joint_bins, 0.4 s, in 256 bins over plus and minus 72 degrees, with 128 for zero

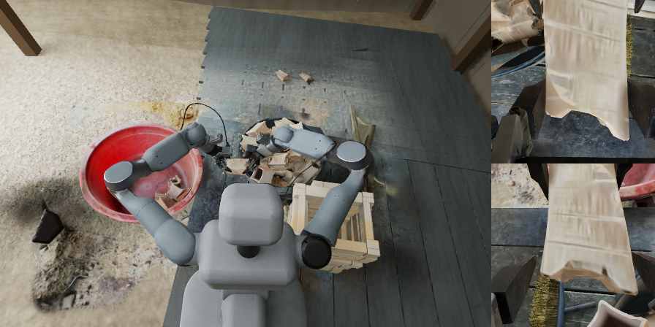R joints -133 -60 79 86 80 -14 -45, 481 20 427, -10 61 -79, 99 0 -12, 84. L joints -29 -41 69 -91 -43 32 61, 484 85 426, -4 -50 -86, -100 0 4, 61. Camera -194 23 1618, 50 -1 -86, 1 -100 2

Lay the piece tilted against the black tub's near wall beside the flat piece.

133 132 127 128 127 127 122 227 132 131 130 128 130 123 125 88
